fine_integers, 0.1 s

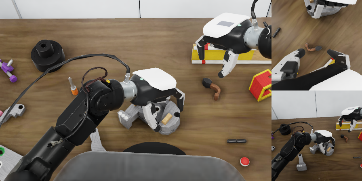R 526 -151 118, -17 22 -96, 78 63 0, 55, tips -5 102 187, -5 176 181, -14 122 115, -33 124 111, -52 127 109. L 421 -40 40, -38 -33 -87, 65 -76 0, 69, tips 9 95 185, 8 183 179, 17 123 114, 36 124 110, 55 127 108. Camera -5 -6 864, 52 5 -85, 0 -100 -6
52591,-15103,11848,-12478,-26046,-1804,5480,-546,10247,18651,-470,17612,18095,-1414,12224,11471,-3330,12412,11127,-5215,12742,10883,42147,-4000,4031,26926,9957,-7197,6894,924,9533,18484,779,18336,17918,1715,12343,11430,3558,12391,11028,5488,12714,10752

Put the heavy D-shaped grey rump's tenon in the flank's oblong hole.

52582,-15114,11828,-12476,-26051,-1789,6169,-546,10281,18646,-470,17593,18093,-1414,12224,11471,-3330,12412,11127,-5215,12742,10883,42041,-3990,3843,26959,9963,-7257,5012,924,9516,18485,779,18327,17918,1715,12343,11428,3558,12391,11025,5488,12714,10752
